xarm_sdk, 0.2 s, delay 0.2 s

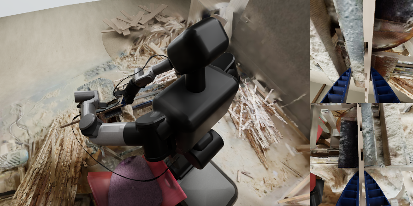R 439 130 49, 18 54 -82, 94 -33 0, 9. L 527 353 58, 26 19 -95, -93 31 -19, 39. Camera -149 340 1017, 39 -35 -85, -67 -74 0
right.set_servo_cartesian([438.7, 129.7, 49.2, -179.9, -34.6, 70.8])
right.set_gripper_position(78)
left.set_servo_cartesian([526.9, 352.6, 57.6, -168.6, 14.8, -105.7])
left.set_gripper_position(324)

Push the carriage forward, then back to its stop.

right.set_servo_cartesian([408.8, 141.2, 48.7, -180.0, -34.7, 71.4])
right.set_gripper_position(0)
left.set_servo_cartesian([497.2, 363.9, 56.2, -168.8, 14.7, -105.8])
left.set_gripper_position(249)
